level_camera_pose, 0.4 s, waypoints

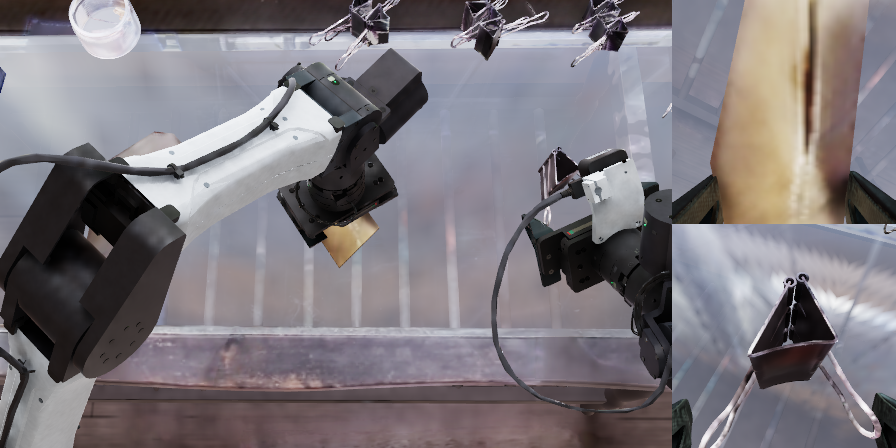R 220 836 308, -33 59 74, 91 0 41, 92. L -28 848 307, 0 100 -1, 85 0 53, 61. Camera 864, -4 94 33, 100 4 0
R555709327467559574591500541092 L493712327500600499585500553061

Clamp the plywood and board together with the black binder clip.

R555709327468559574592500540092 L467705328499600499600501508050
